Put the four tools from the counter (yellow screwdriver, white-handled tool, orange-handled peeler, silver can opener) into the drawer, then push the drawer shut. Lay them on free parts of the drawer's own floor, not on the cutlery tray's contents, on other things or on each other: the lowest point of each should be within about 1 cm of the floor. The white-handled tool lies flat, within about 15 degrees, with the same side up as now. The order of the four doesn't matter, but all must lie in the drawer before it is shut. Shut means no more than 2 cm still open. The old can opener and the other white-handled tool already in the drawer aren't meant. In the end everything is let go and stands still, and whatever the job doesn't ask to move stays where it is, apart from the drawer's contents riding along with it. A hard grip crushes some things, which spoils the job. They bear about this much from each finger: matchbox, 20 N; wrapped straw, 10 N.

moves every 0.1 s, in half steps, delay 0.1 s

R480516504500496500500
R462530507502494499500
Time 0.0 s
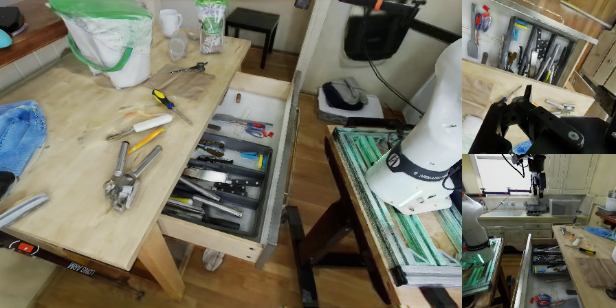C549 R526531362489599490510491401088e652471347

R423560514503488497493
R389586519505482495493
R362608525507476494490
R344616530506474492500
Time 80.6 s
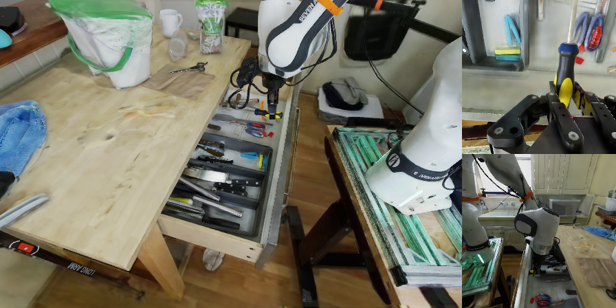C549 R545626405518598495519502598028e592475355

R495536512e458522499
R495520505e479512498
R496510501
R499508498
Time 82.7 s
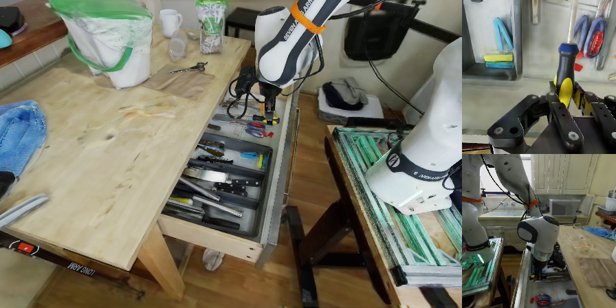C549 R544633407518598496518500598028e584479355

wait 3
R504528499
R506554500
R511588501
R517614508501500498490
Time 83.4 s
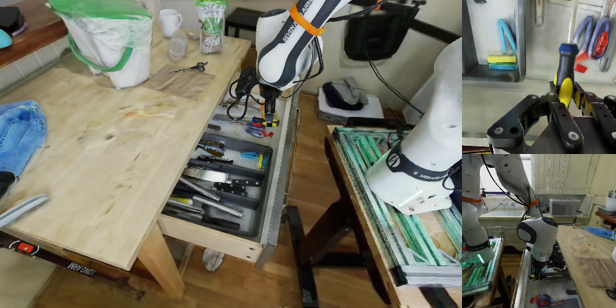C549 R544634406516599495518502598028e584479355

R516614512
R515606515503500495490
R503588518
R495574518
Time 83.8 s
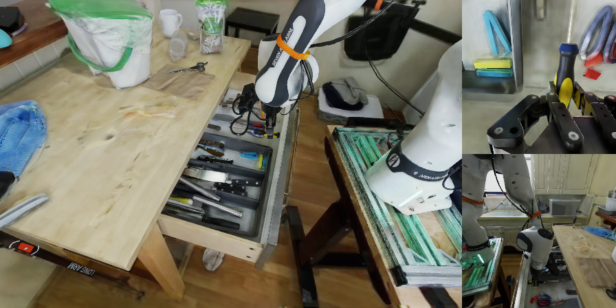C549 R548649404516599495520502598028e574487358

R488562518
R488554518
R490542515
R492530515
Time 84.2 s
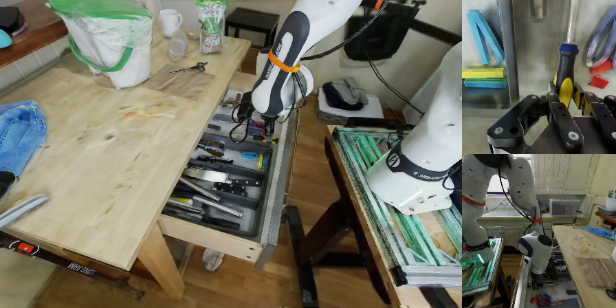C549 R548656405517598495520501598028e569492361

R492522515
R491518513
R491516513
R493516512
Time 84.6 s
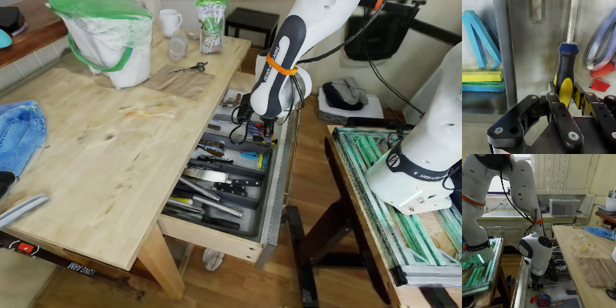C549 R547658405517598495520501598028e567494362

R495514512
R496512507
R497506505
hold
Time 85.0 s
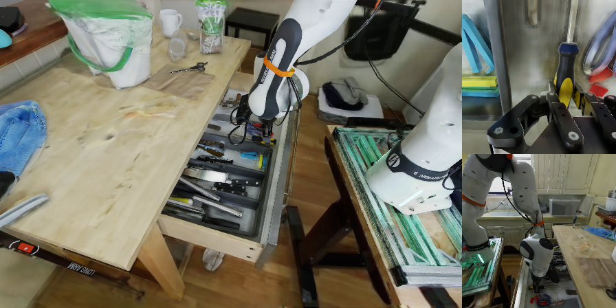C549 R547659406517598496519501598028e566496362

hold
hold
hold
hold
R501498498500500500514
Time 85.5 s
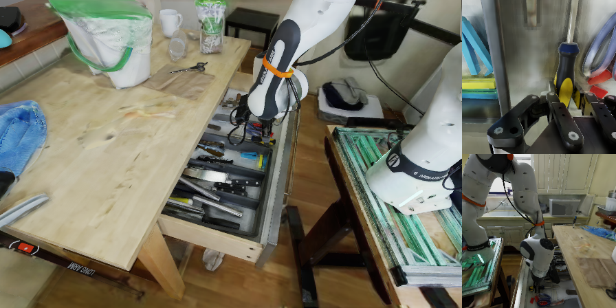C549 R546660407517598496519501598028e566496362

R501498498500500500513
R501498498500500500513
R501498498500500500506
hold
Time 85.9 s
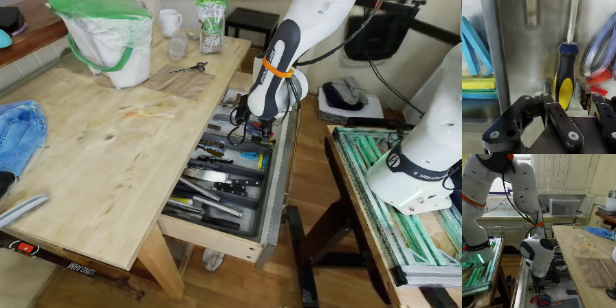C549 R546660407517598496519501598041e566496362

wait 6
R501470498
R501442498
R502388501499500498495
R507344502497500497495
R511310503498502499489
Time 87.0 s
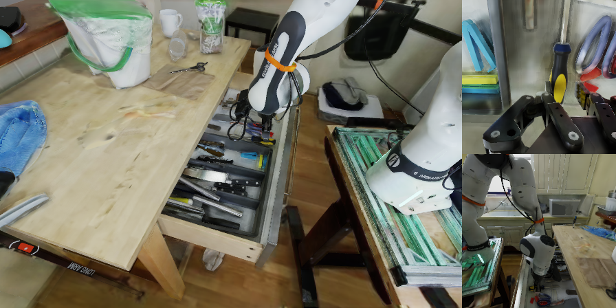C549 R545653409517599497518500598037e570491360

R516294499496504501493
R535308500496510509485
R554326501498512515491
R569366501498514521485
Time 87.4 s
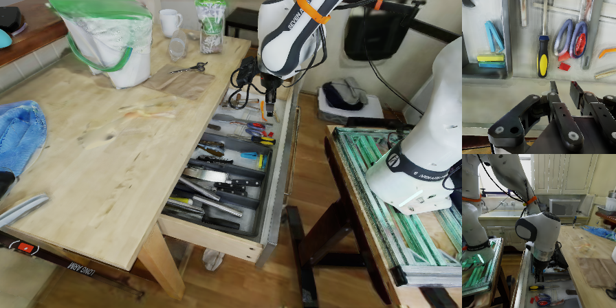C549 R545625413514599499518498598022e591476355

R572396498498514523493
R561430489497512520492
R549452488498510515500
R532472489498508509500
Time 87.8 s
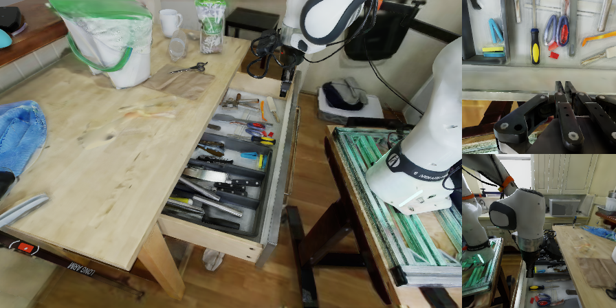C549 R552610416503600499523500597009e618469359

R523486491501506502500
R517496495501506498500
R516502499502504493500
R517502501502504493500
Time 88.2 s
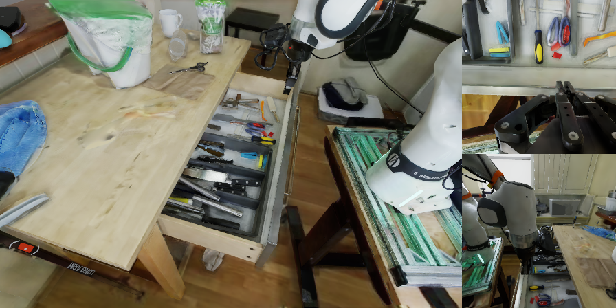C549 R554607414498600498524502597008e628468359

R516502504502504493500
R515502502500504494500
R511500503
R507500504
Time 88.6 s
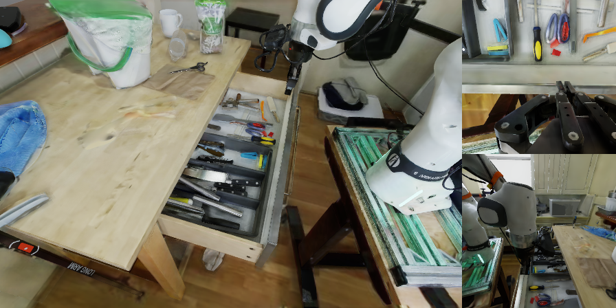C549 R555607414500600499525501597008e628468359

R503498503
R501498504
R499498502
R499498502
